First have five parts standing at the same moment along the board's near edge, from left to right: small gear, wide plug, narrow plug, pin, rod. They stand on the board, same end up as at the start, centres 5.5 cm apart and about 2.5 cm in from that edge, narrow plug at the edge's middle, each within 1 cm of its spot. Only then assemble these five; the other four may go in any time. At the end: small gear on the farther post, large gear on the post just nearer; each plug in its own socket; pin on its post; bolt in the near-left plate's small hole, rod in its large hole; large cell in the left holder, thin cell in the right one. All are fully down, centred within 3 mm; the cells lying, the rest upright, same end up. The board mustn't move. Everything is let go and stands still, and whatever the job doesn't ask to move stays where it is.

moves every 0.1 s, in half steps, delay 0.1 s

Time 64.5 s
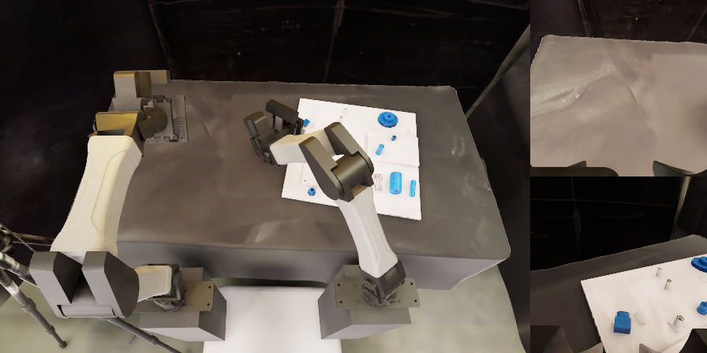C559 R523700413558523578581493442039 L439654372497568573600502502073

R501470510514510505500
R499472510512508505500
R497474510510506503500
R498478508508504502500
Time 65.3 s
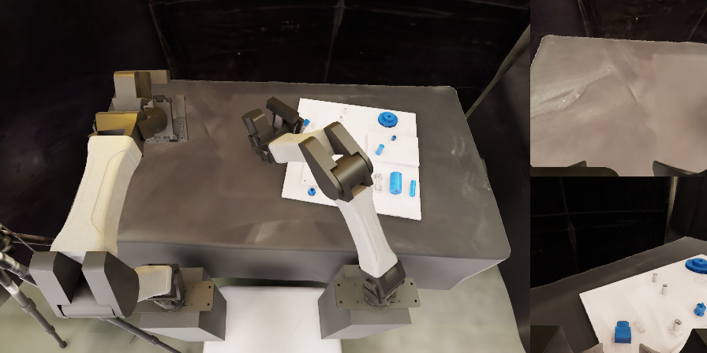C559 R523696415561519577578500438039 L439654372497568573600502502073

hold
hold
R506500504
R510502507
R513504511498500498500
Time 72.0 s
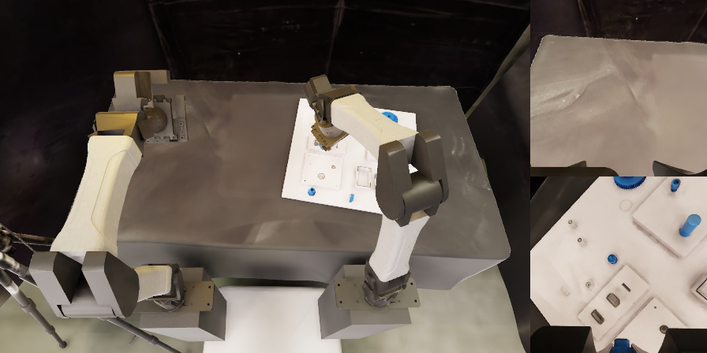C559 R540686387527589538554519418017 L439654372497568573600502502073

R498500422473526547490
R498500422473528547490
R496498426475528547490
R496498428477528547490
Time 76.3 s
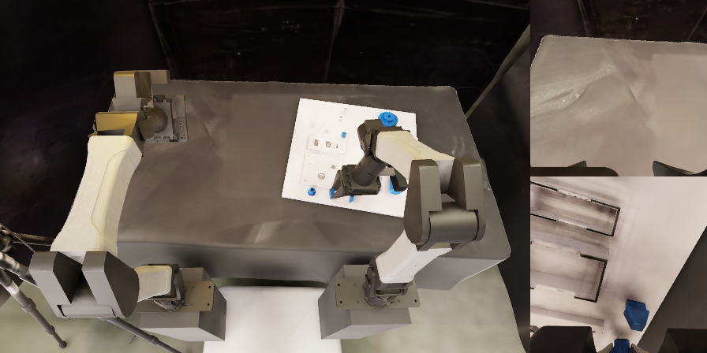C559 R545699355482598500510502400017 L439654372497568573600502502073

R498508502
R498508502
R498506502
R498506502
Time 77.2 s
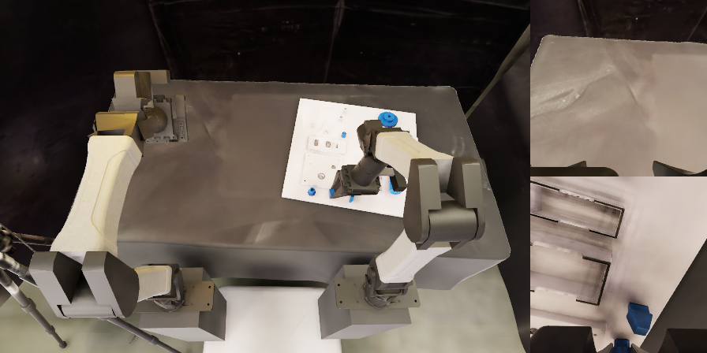C559 R545700355482598501510503401017 L439654372497568573600502502073

hold
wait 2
R500500500500500502520
R500500500500500502520
R500500500500500500519
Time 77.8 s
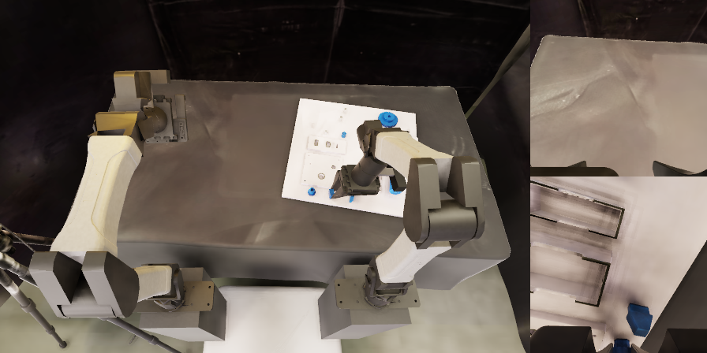C559 R545700355481598500510502401027 L439654372497568573600502502073

hold
R500498504
hold
hold
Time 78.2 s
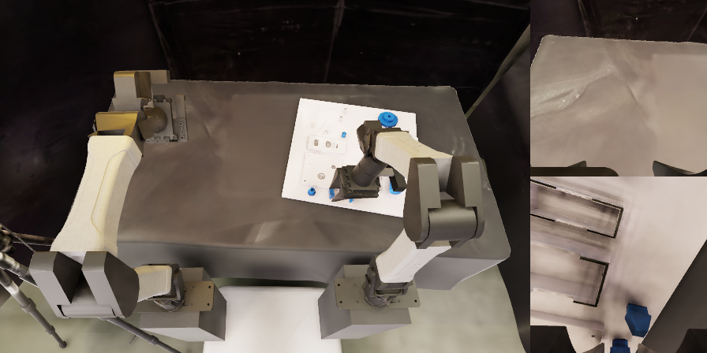C559 R545700355481598500511502401036 L439654372497568573600502502073

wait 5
R500484502
R502466502
R502446502
R502426502
R503430510510488497500
R507444514515474491500
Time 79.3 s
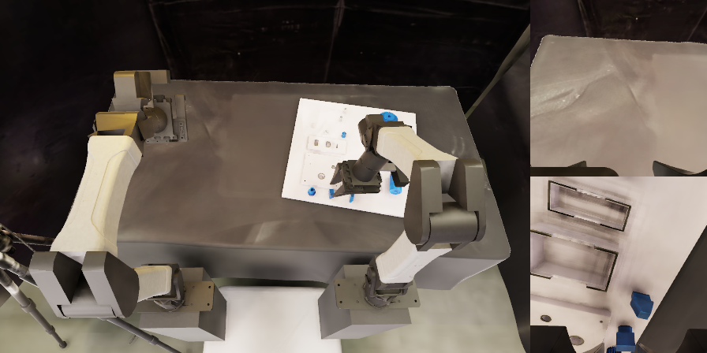C559 R545694357481598502510504401036 L439654372497568573600502502073

R513464521519462487500
R521476527523456483500
R522484531525452483500
R524490539527450481500
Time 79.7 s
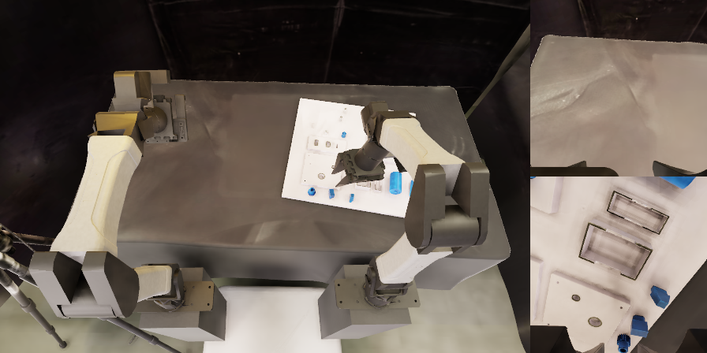C559 R547688361484598510527514405036 L439654372497568573600502502073

R523494547529450482500
R525496553531450480500
R525500555531450480492
R525500555533450480492
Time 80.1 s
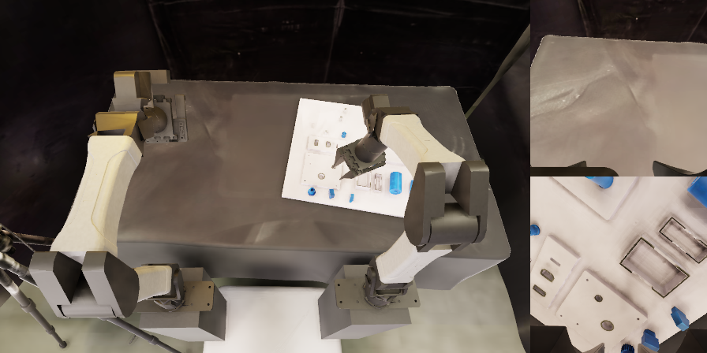C559 R548688367486597519546524415034 L439654372497568573600502502073

R525500557533450482500
R525498559533450482506
R525500559531452480500
R525500559531452476500
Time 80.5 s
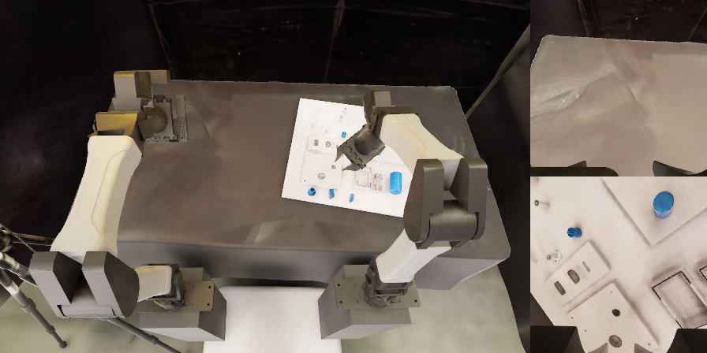C559 R551689373487594531566532432028 L439654372497568573600502502073

R523500561532454472500
R523500561532456468500
R522500563532458466500
R523500561532458464500
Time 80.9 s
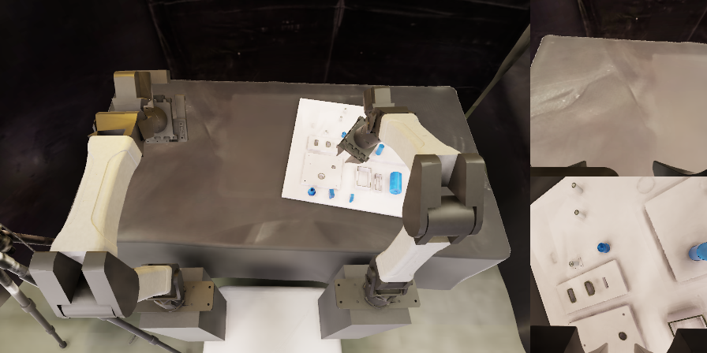C559 R553690381488590541581533452028 L439654372497568573600502502073

R521502561532458462500
R519504559532458462500
R519510555530460462500
R521518549526460461500
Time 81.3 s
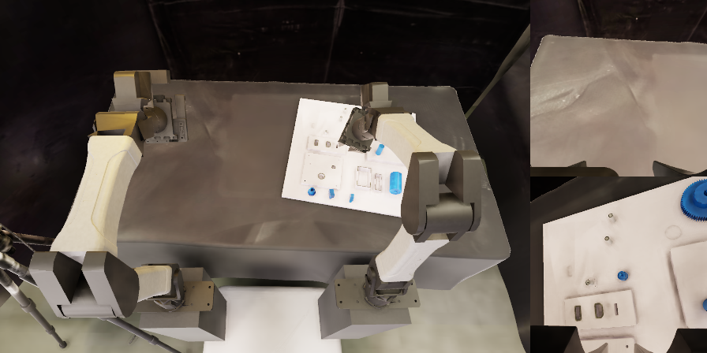C559 R555689389492584554593526474028 L439654372497568573600502502073

R519522547524460461500
R519520547526460461500
R517518545524464463500
R516516541522468467500
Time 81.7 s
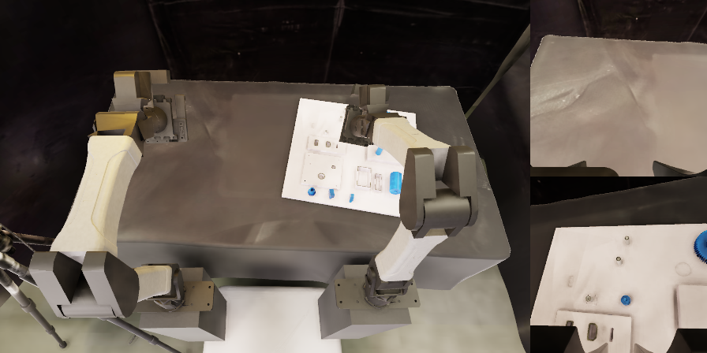C559 R557691396493577564599514494028 L439654372497568573600502502073

R514512537518474473500
R509512525511480479500
R509512519507488486500
R507516514503492490500
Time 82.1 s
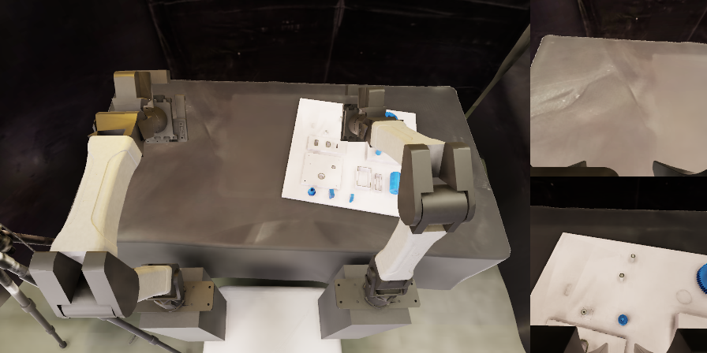C559 R559691402493571570600504506028 L439654372497568573600502502073

R507520512498496492500
R509522513496496494500
R509516517496498494500
R507506516
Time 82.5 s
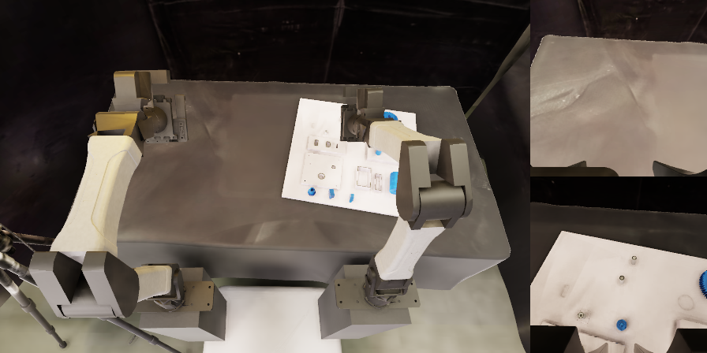C559 R559694403493571570600502508028 L439654372497568573600502502073

R507496516
R507494512
R507496510
R505496510
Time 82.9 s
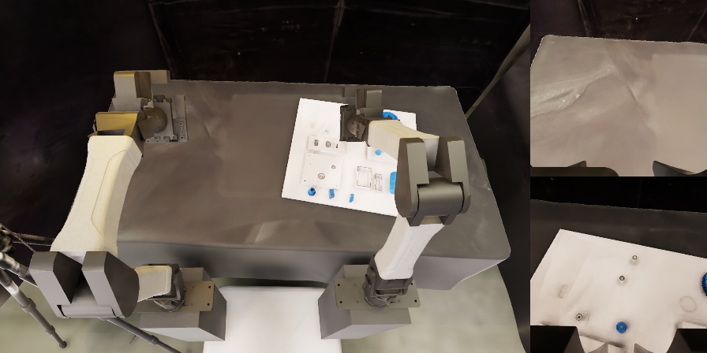C559 R559694404493572569600501508028 L439654372497568573600502502073

R506498508
R506500502
R506504498
R504504498
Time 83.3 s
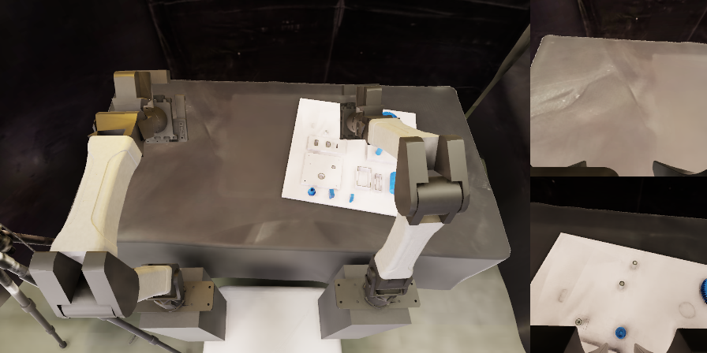C559 R559693405493571570600500510028 L439654372497568573600502502073

R504504498
hold
hold
hold
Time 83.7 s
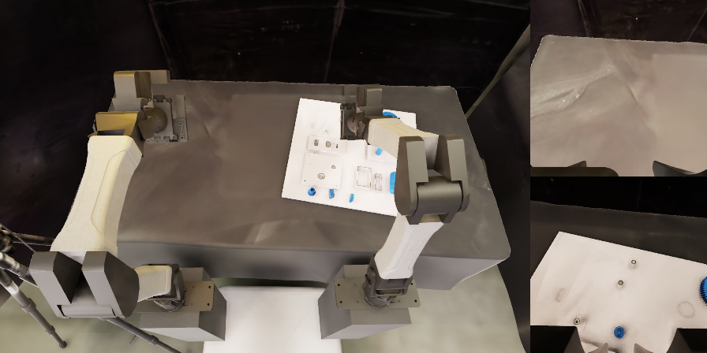C559 R560694405494571570600500509028 L439654372497568573600502502073

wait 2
R495500512
R491502524
R489502525
R489512515
R490520505
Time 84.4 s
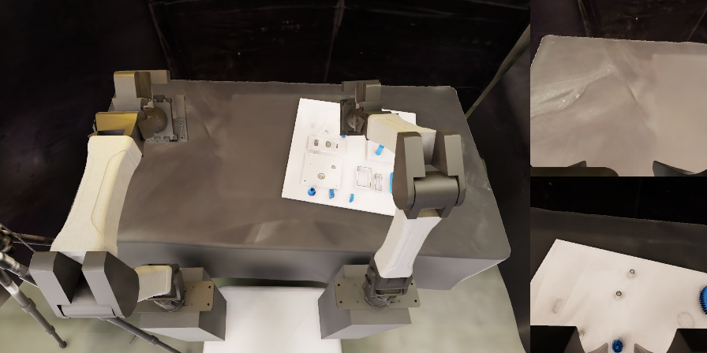C559 R560693409495570571600499509028 L439654372497568573600502502073

R492520502
R492518502
R492514504
R492514504
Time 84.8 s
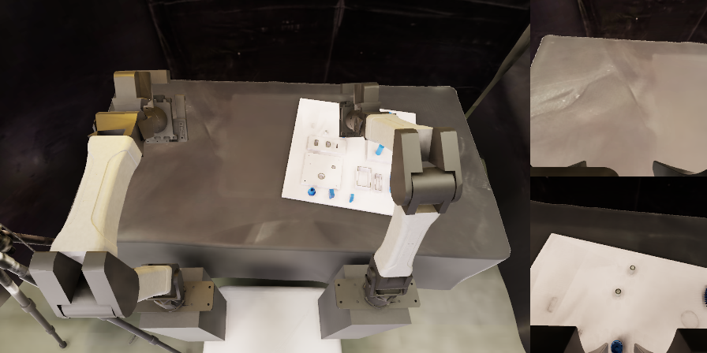C559 R560697409495572569600499508028 L439654372497568573600502502073

R492518504
R492518502
R492516500
R490514495
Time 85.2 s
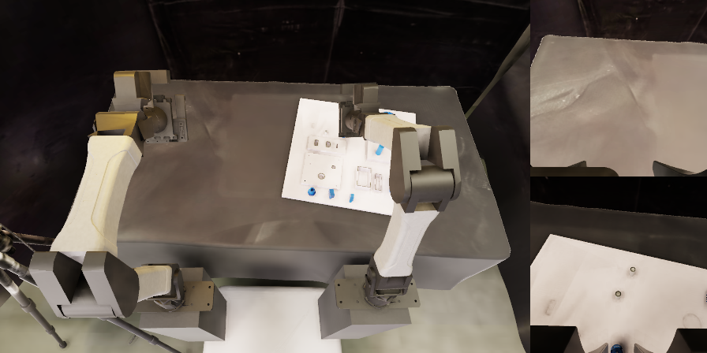C559 R560698410495572570600499508028 L439654372497568573600502502073

R490514493
R492514494
R492514492
R492514492
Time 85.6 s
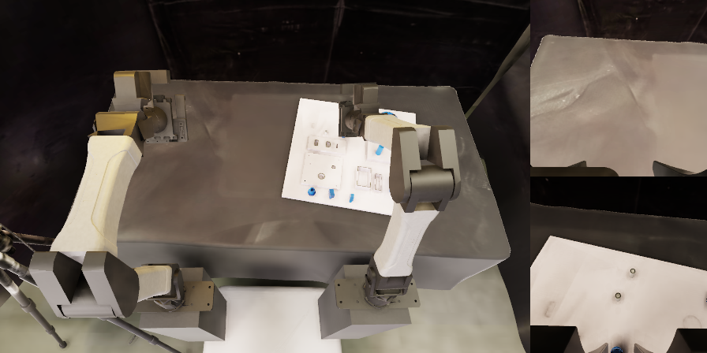C559 R560698411495571570600499508028 L439654372497568573600502502073

R492510494
R492504498
R494500502
hold
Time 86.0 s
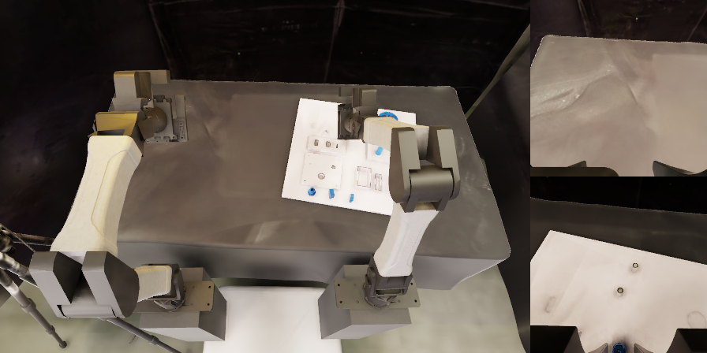C559 R559699410495572570600499509028 L439654372497568573600502502073

hold
hold
hold
R500500500500500500472
R500500500500500500472
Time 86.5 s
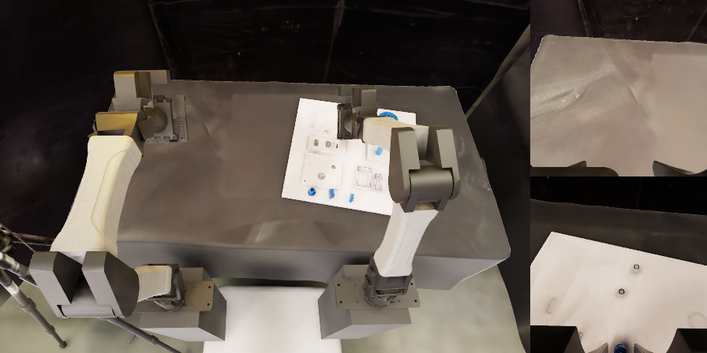C559 R559699410494571570600499509022 L439654372497568573600502502073

R500500500500500500484
R500500500500500500491
R500500498500500500491
R500500498500500500491
R502486498
R504472498
R504454498
R504436498
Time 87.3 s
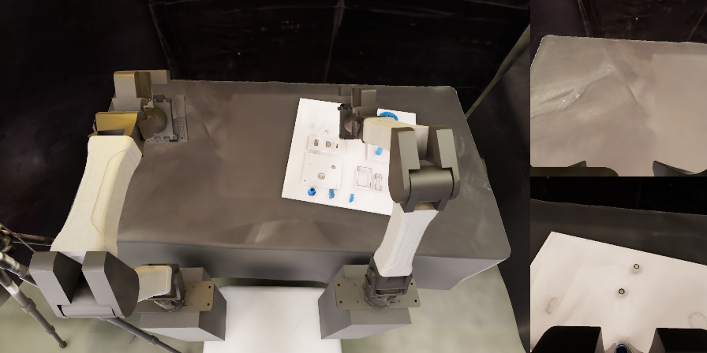C559 R559699410494572570600499509010 L439654372497568573600502502073

R509418474500502500491
R517400451504506500491
R522402429506508500491
R525424411504508500491
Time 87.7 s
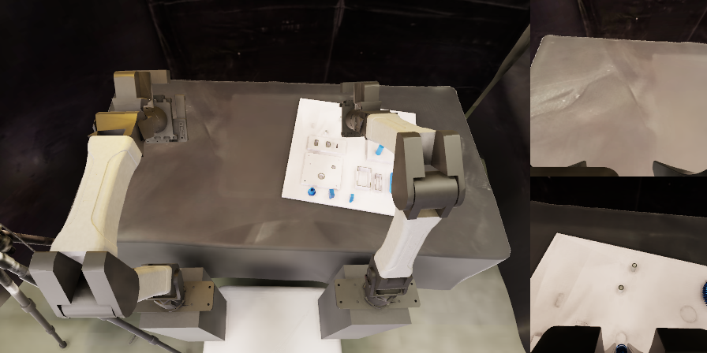C559 R559692406495572569600500508010 L439654372497568573600502502073

R528456401498508500491
R524482423494508500491
R526488423494508500491
R528484421498508500491
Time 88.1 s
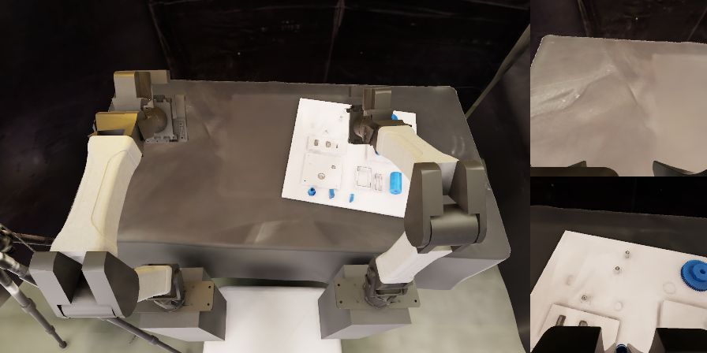C559 R561685394496571571600500506010 L439654372497568573600502502073

R531480406498510500491
R526476429500508500491
R524480433502508500491
R524492425500508500491
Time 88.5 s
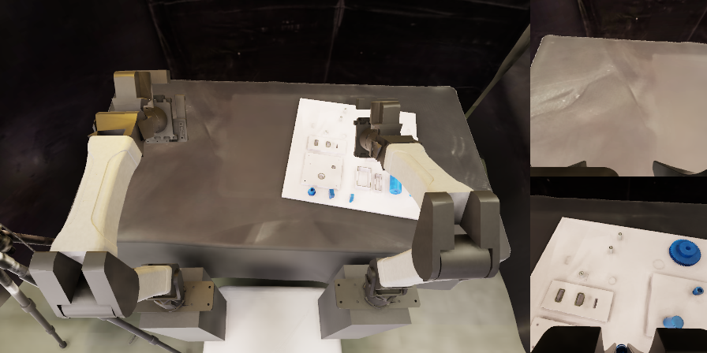C559 R564683383498571570600500503010 L439654372497568573600502502073

R529502406498510500491
R524496427498508500491
R524500431500508500491
R522510427498506500491
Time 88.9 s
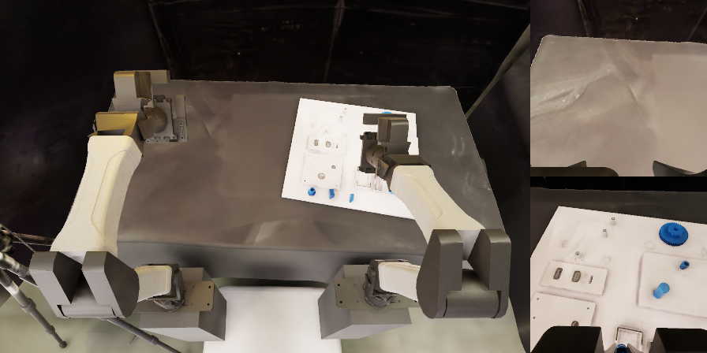C559 R566684372500571571600500500010 L439654372497568573600502502073

R525522409498508500491
R518514431
R515522441
R515530451
